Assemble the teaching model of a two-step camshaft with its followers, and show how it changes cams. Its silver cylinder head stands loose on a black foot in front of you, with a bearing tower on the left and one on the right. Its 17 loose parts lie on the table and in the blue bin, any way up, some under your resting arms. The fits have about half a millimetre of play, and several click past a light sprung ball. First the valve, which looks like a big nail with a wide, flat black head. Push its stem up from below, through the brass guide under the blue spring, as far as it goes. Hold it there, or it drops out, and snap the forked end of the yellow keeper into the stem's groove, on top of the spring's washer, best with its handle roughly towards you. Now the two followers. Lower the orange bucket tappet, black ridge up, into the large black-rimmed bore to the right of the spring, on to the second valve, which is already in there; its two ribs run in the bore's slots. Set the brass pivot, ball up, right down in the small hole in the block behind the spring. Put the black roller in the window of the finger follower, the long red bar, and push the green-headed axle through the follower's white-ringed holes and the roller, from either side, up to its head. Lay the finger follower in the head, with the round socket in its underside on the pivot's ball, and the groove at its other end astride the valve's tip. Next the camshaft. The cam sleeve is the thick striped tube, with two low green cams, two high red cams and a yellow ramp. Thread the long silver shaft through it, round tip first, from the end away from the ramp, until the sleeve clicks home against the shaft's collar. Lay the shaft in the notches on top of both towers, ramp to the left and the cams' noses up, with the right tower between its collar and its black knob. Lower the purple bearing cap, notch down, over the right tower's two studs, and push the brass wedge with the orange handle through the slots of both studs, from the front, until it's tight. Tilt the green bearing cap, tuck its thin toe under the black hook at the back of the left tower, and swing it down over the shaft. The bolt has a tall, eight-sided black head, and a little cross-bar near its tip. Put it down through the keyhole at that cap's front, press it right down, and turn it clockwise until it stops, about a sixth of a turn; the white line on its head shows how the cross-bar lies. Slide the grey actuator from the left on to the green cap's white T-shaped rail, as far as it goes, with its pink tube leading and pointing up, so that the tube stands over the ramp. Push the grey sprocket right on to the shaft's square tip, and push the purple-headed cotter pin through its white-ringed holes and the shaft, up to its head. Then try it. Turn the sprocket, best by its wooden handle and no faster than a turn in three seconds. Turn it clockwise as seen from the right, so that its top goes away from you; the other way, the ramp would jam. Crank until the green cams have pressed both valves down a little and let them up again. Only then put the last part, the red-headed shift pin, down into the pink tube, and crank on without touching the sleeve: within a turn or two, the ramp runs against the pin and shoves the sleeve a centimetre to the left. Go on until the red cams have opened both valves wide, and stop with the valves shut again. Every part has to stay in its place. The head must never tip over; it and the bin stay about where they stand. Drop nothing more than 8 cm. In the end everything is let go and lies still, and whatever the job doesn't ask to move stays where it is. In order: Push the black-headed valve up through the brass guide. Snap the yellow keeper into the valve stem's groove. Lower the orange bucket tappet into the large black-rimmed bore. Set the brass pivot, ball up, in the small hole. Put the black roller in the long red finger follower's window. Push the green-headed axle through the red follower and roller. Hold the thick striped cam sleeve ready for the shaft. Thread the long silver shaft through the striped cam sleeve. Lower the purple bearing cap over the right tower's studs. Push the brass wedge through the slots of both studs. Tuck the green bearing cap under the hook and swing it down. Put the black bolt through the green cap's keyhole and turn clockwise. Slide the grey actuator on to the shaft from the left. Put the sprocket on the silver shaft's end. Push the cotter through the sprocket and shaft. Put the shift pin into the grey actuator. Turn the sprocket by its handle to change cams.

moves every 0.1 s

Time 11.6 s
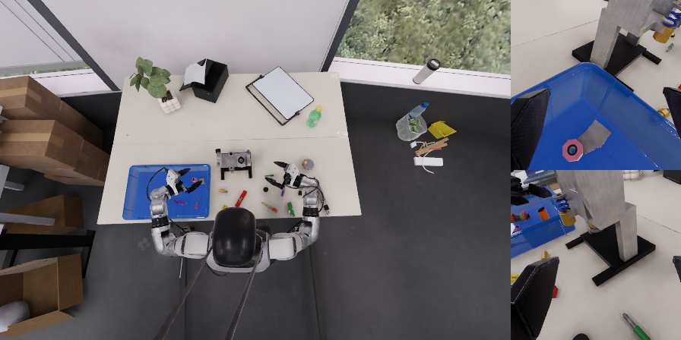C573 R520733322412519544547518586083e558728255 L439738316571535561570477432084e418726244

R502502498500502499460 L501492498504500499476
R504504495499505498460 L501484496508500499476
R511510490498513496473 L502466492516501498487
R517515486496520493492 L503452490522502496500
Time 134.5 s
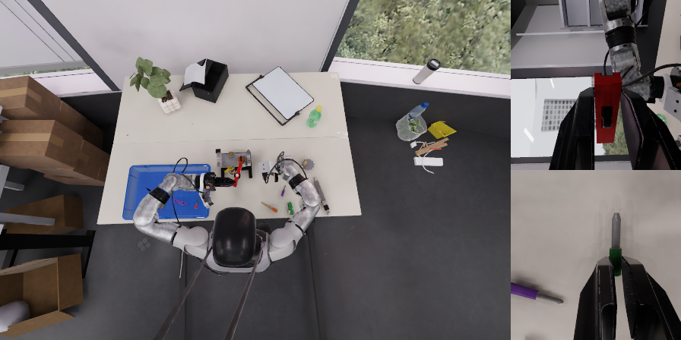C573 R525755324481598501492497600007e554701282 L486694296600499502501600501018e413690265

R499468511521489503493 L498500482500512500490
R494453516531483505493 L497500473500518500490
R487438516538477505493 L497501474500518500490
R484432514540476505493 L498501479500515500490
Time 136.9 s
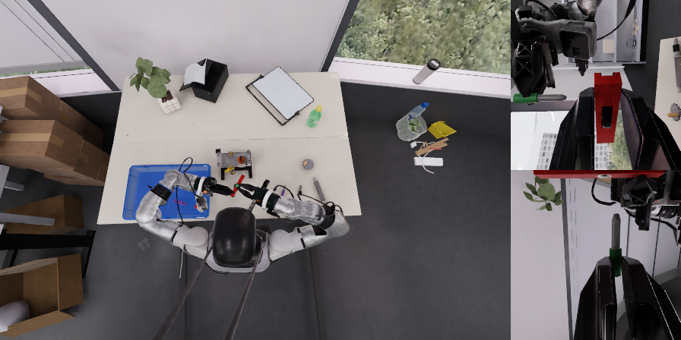C573 R489677290414528543456502410007e567679260 L485693286598498480502600500018e414691268

R501504506
R501501505
R501502504
R501501504
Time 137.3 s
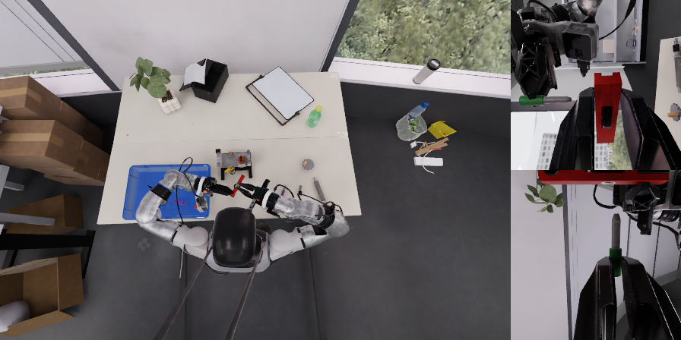C573 R489678290414529543456502410007e567679260 L485693286598498480502600500018e414691268

R501500504
R500499503
hold
hold
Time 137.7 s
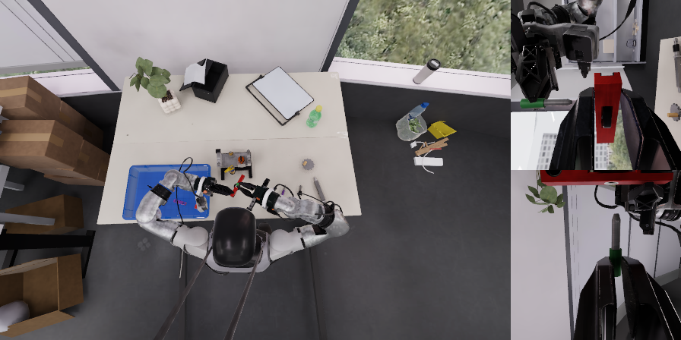C573 R489678291414528543456501410007e567680261 L485693286598498480502600500018e414691268

hold
hold
R498503502
R496506504
R495509505499500499493
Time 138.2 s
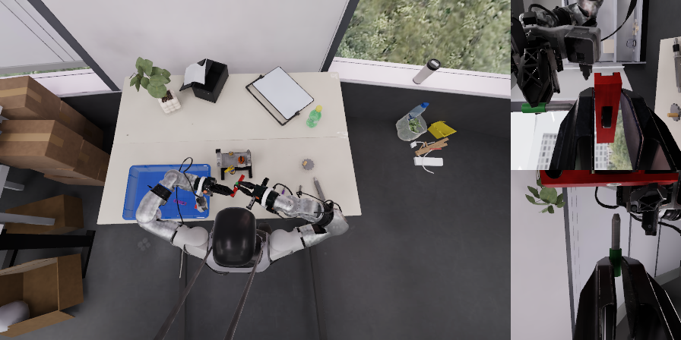C573 R488679292414528542456500410007e567680262 L485693286598498480502600500018e414691268

R494510505
R496510503
R498509501
R500506499
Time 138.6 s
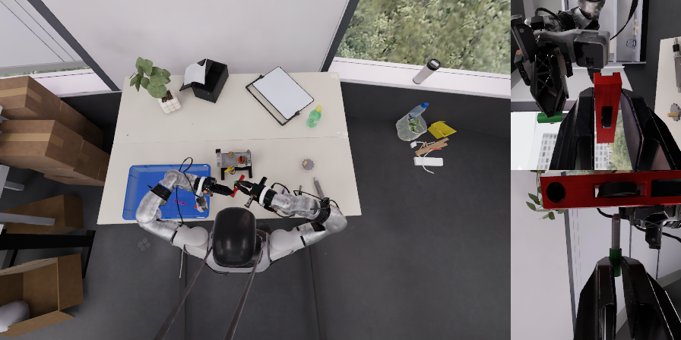C573 R487682294414529542455498411007e567681264 L485693286598498480502600500018e414691268

R500501498
R500499498
hold
hold
hold
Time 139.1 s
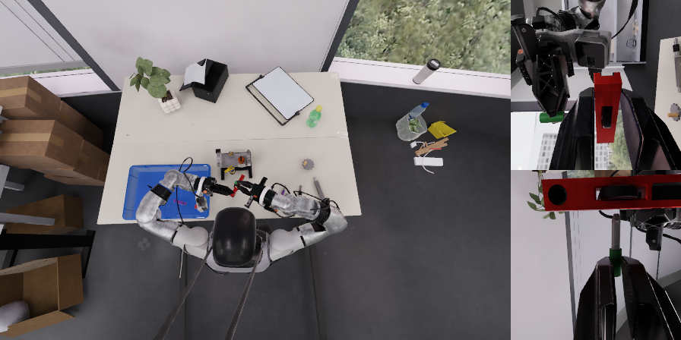C573 R487682293414529543455499411007e567682263 L485693286598498480502600500018e414691268

hold
hold
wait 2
R500500500500500501493
R500501501500499502493
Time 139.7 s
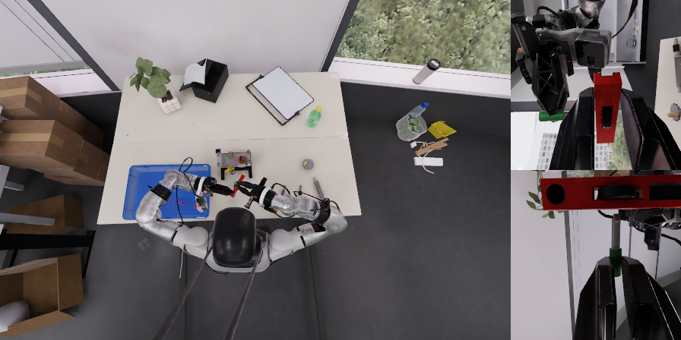C573 R487682293414529542456499410007e567682263 L485693286598498480502600500018e414691268

R500502501
R500502500
R500502499
R500503500
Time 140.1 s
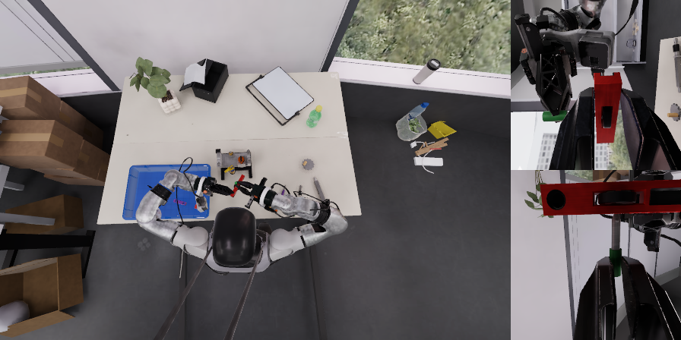C573 R487683293413528542456499410007e567683263 L485693286598498480502600500018e414691268

R500504500
R500504500
R500503500
hold
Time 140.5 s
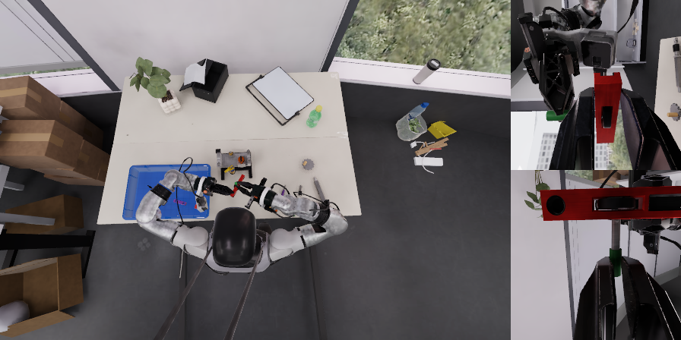C573 R487684293413527542456499410007e568683262 L485693287598498480502600500018e414691268

hold
hold
R500502500
R500503500
R500504500
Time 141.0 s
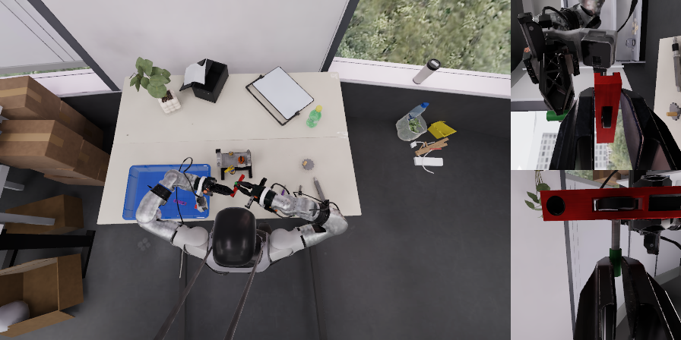C573 R487684293413527542456499410007e568683262 L485694287598499480502600500018e414691268

R501504500
R501504500
R500504500500500498493
hold
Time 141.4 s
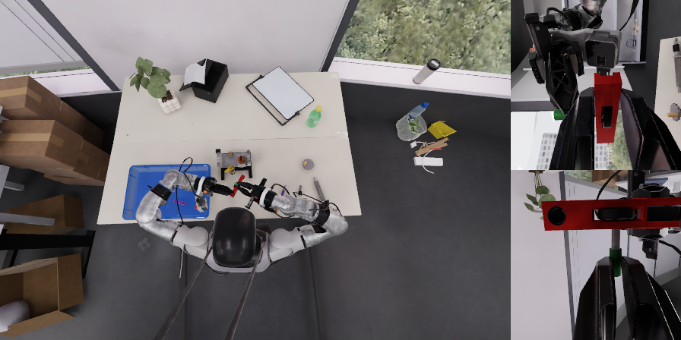C573 R487686293413528541457499410007e568683262 L485693287598498480502600500018e414691268

hold
hold
hold
hold
hold
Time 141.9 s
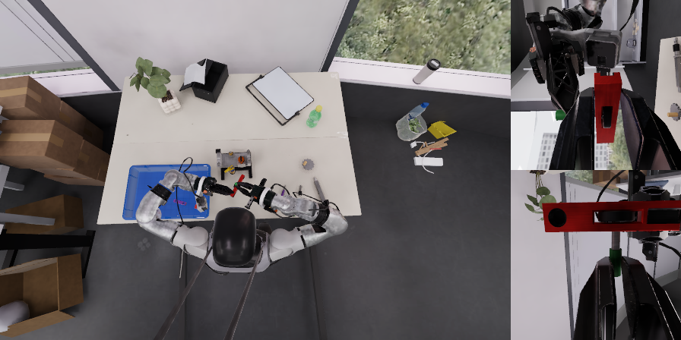C573 R487686293414529542456500410007e568683262 L485693287598498480502600500018e414691268

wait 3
R500501500
R500502500
R500503500499500499493
R500503499
R500504499
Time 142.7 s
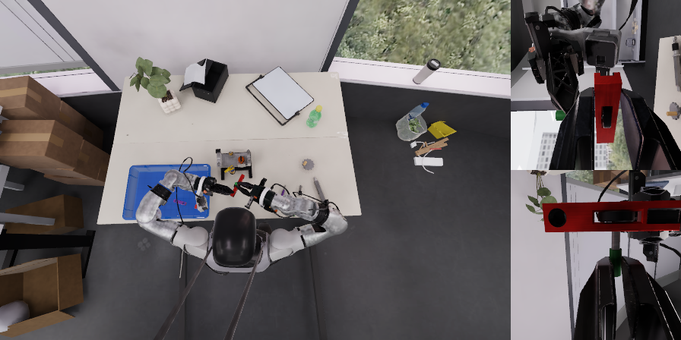C573 R487686293414529542456500410007e568683262 L485694287598499480502600500018e414691268

R500505500499499498493
R500505499
R500504499
hold
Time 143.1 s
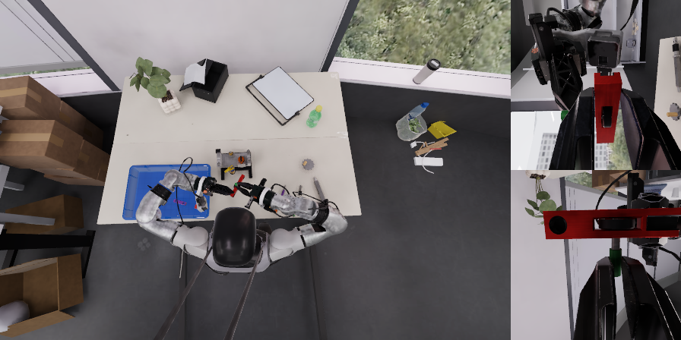C573 R487687293414531541457499410007e568684263 L485694287598498480502600500018e414691268

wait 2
R500503500
R500504500
R500505500501500500493
R500505500
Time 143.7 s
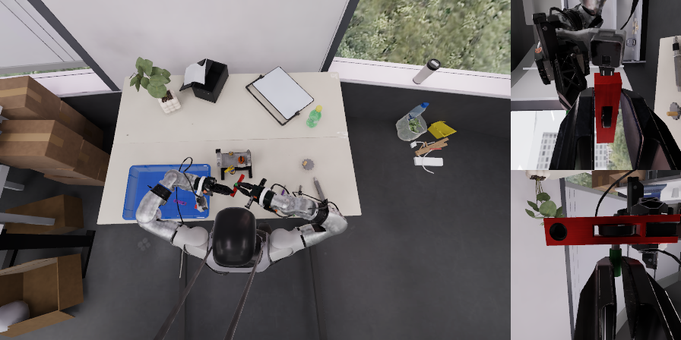C573 R487688293414531541457499410007e568684263 L485694287598498480502600500018e414691268

R500505499
R500504499501499501493
hold
hold
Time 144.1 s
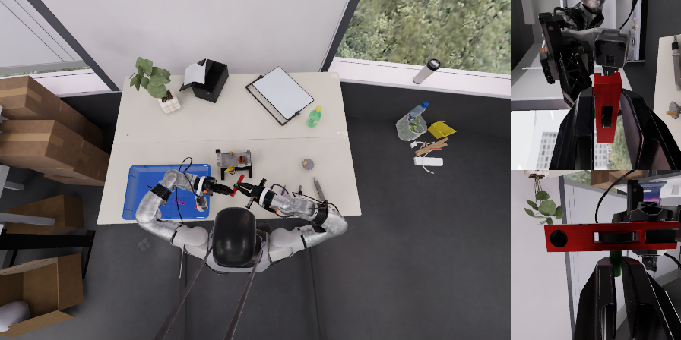C573 R487689294413529541457499410007e568685262 L485694287598499481501600500018e414691268

hold
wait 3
R500500500
R500499501
R500499501499500500514
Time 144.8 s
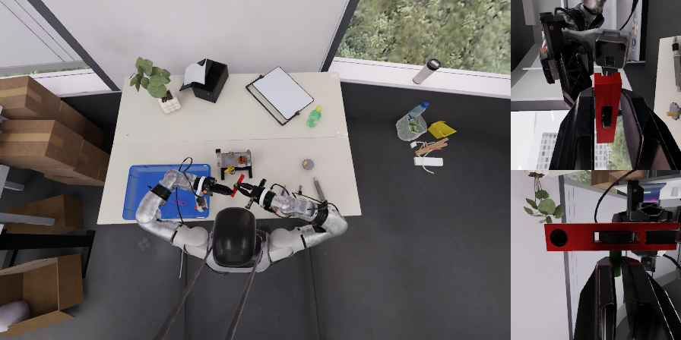C573 R487689293413529541458500409008e568685262 L485693287598498480502600500018e414691268

R500500501499500501510
R500500501499501501507
R499498501 L499502502
R499498500 L499502502
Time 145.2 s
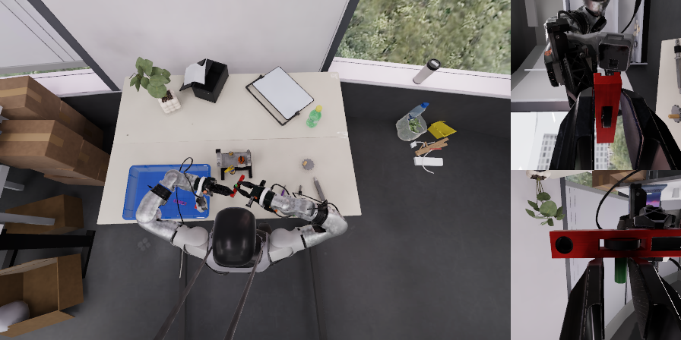C573 R487690294414530541457500410017e568685262 L485693286598497479503600500018e414691268

R499498500 L499502502
R499498500 L500502501
R499498500
L500502500
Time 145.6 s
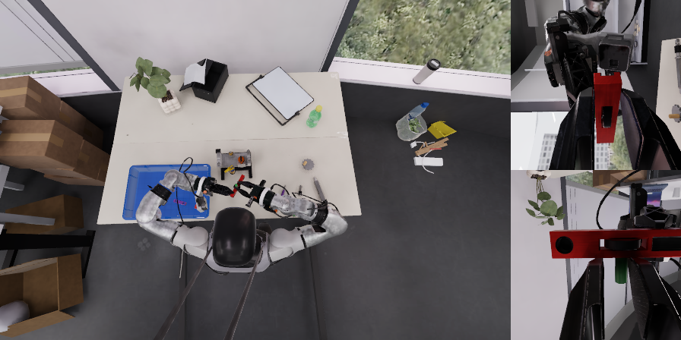C573 R487690294414530541457500410017e568685262 L485693286598497479503600500018e414691268

L499502501
L499502501
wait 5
R501499500
R502499499
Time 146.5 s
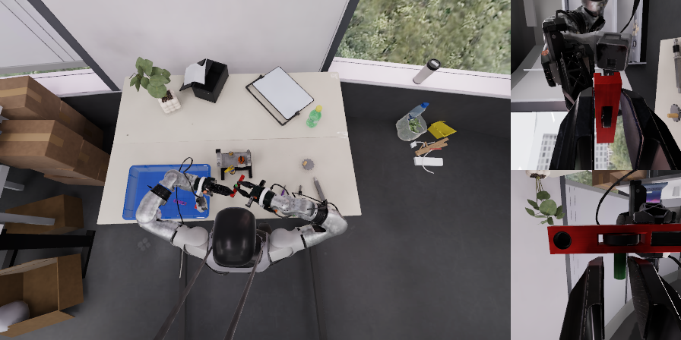C573 R487689294414529541457499410017e568685262 L485693286598498479502600500018e414691268

R505498498
R506498497
R506497497
R505497497
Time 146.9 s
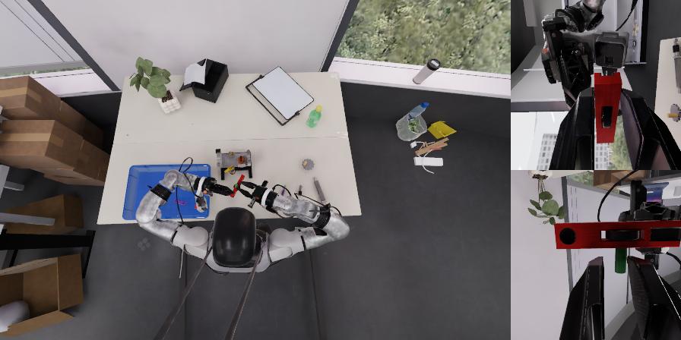C573 R489689293414529542456499410017e569684258 L485693286598498480502600500018e414691268

R504497497 L500502502500499503490
R504497497e502503496 L500503504501499506490
R504497497e502505498 L499507511502496513490
R504497497 L498509517503494519490
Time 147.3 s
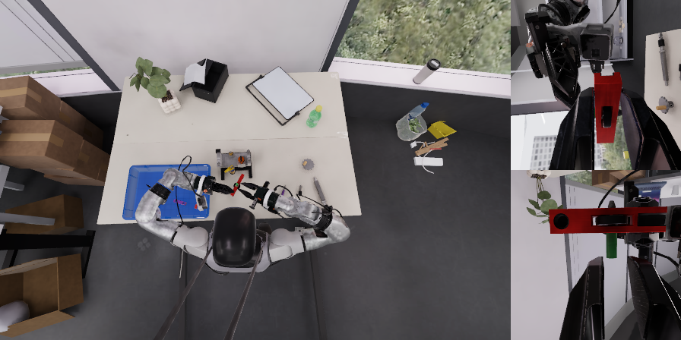C573 R490688292414529541457499410017e570685257 L484696288598511482490599505018e415689268

R505497498 L497514522503492525490
R505498498 L497516524502491527490
R506498498 L496520527503489530490
R506498497 L496521529503488532490
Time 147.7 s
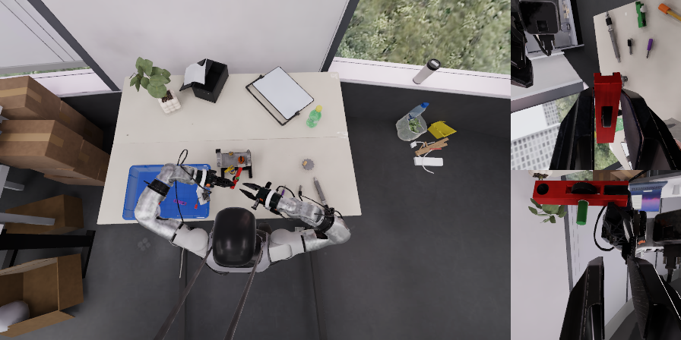C573 R492688292414529542456499410017e570686255 L483701297589546494455589510018e417683271

R506497497 L494524533504487538490
R506497496 L493526536505486542490
R507497496 L491528540507484546490
R508498496 L489529542508482548490
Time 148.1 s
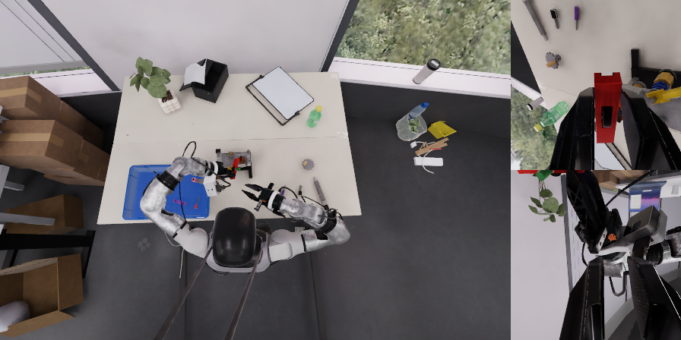C573 R494687290413529541457499410017e571688255 L482710308554583511416554507018e425677277

R510497495501500500540 L487527542509482546490e537491528
R511497495500500500540 L486524539509484543490e540494526
R505486494490499510528 L489514530508488531490
R499475493480498520509 L490506523507491522490
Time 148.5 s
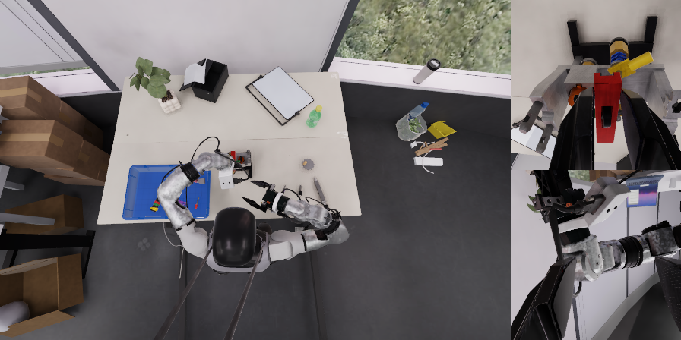C573 R496685289412527540458495410057e571691255 L480717318513597522401514498018e437675285

R498465498470499531500 L492502514505494512490
R501461504464501536500 L496499508503497506490
R508463514460503537500 L497496505503498502490e505489496
R514466520459505537500 L499496504e505487496
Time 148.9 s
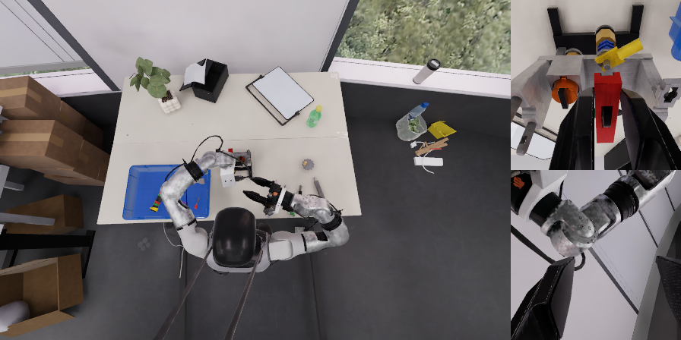C573 R497671291407501536470440426059e572693253 L478718321502596527400504493018e440673286

R521475528458506534500 L499498503
R524483532457507533500
R528495537456507531500
R530505538455507530500 L501498501
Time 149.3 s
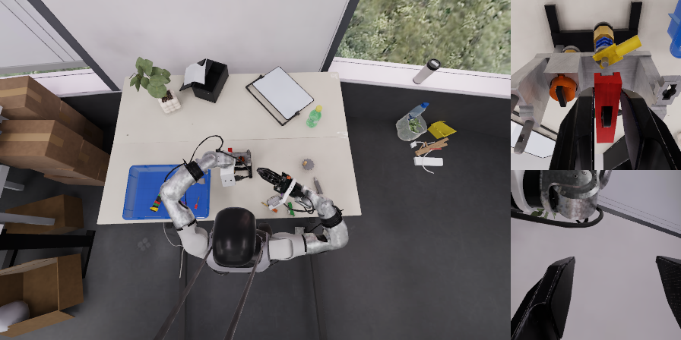C573 R506666303414487549497405469059e572696251 L478718322501596527400503493018e440672286

R532517537454507529500 L500498501
R531525534453506528500 L500498501e504491497
R529536528453504527500 Le504491497
R526542524454503527500e499516492
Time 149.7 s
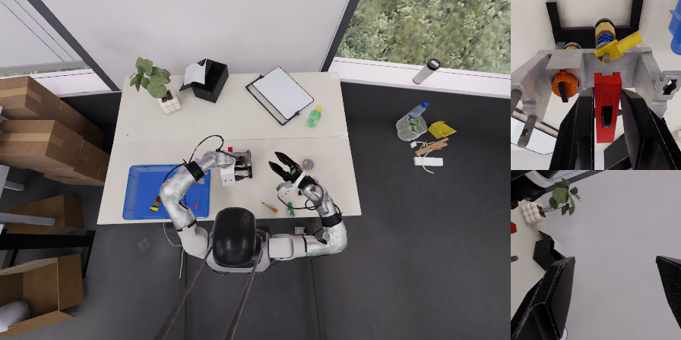C573 R518677316423491564531408524059e572700248 L478718322502596528400503493018e441670285

R523550517454501527500 L499502499
R519554511454500526500
R515558502454498527500
R511558496455497528500
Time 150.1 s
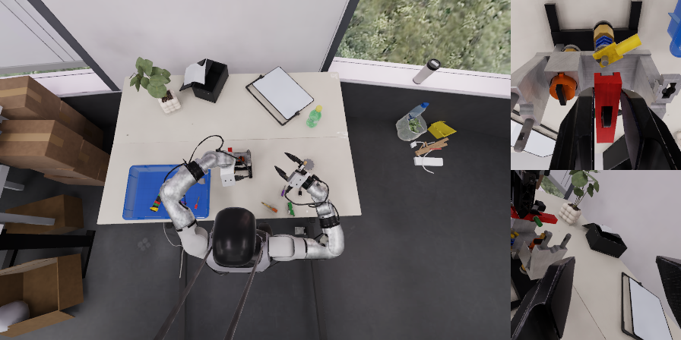C573 R527698320426503567557450565059e572706244 L478718322501596527400503493018e441670285

R505551490461496527500
R502544487466496525500
R499531487476496519500
R498520490483497514500
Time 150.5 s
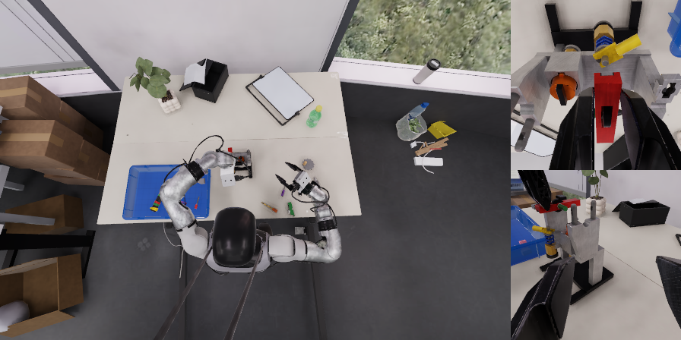C573 R529714317423508564564496577059e571710241 L478718322501596527400503493018e441669285

R496507493492497507500 Le503496499
R496501496497498503500 Le503496499
R496497497
R497496497
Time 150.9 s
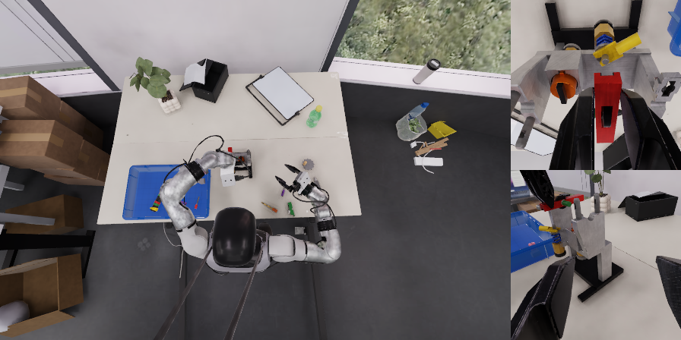C573 R529716316422508563563503578059e570711241 L478718322501596528400503493018e442668284

R497495497
R497495498
R496495498
R498496499
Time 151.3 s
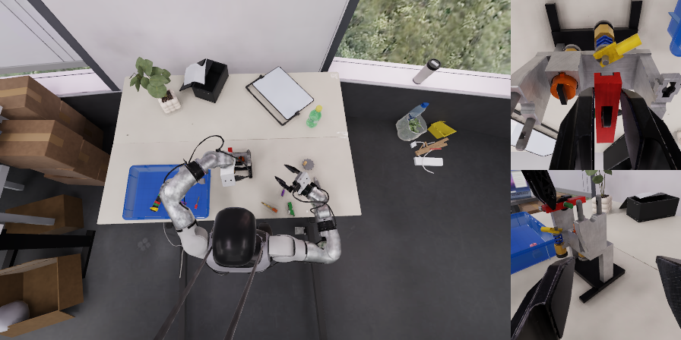C573 R528715316422508562562503578059e570710240 L478718322501596528400503493018e442668284

R499497499
hold
hold
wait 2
L500503501
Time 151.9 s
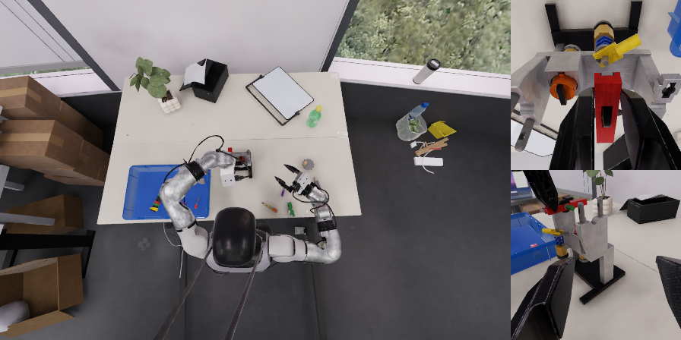C573 R528715316422507562562502578059e570710240 L478718322502596527400504493018e442668284

L500506501500500501490
L499509502
L498510502500499502490
L498510502
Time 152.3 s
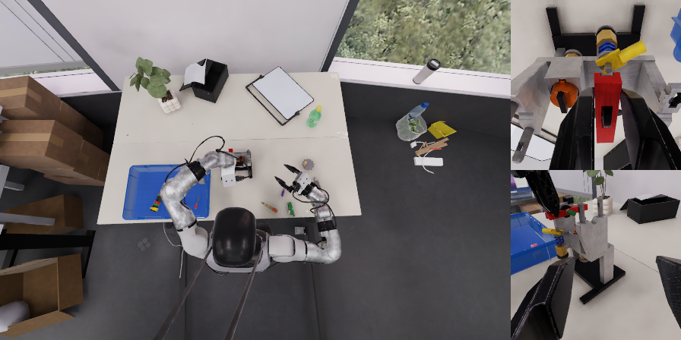C573 R528715316422507562562502578059e570710240 L479721322502597526400504492018e442669285

L498510502500499503490
L498510503
L498510503
L497506504
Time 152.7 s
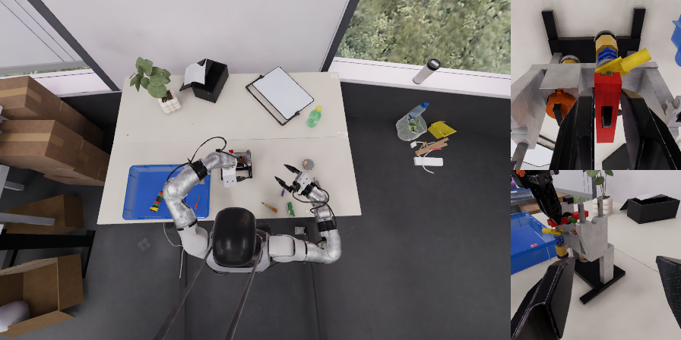C573 R528715316422507562562502578059e570710240 L479724322500597525400502492018e443670286

L498502503
L499501502
L498500501
L498500501
L498501501
hold
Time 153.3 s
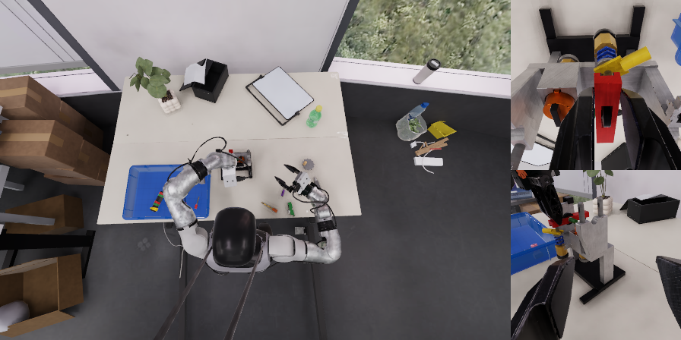C573 R528715316422507562562502578059e570710240 L478724322499597526400501492018e443671286

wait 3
L499500501
L499500501501500501490
hold
hold
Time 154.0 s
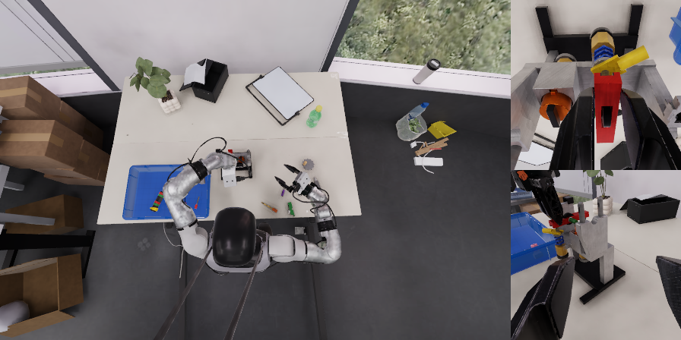C573 R528715316422507562562502578059e570710240 L478725323498596526400501492018e443671286

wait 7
L500500501500500501490
L500501501
L500502501
L499503500
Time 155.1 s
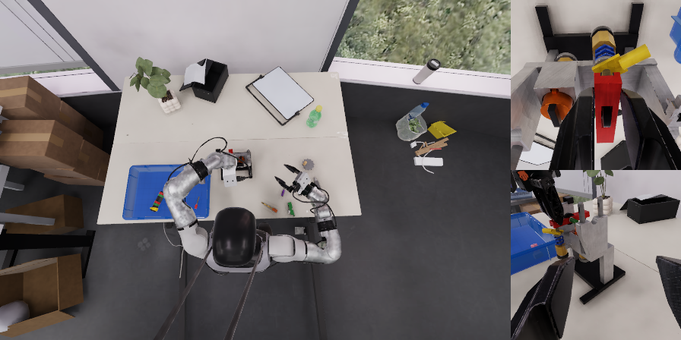C573 R528715316422507562562502578059e570710240 L478725323498596527400500492018e443671286

L499504500
L499505499
L499505500
L499505499
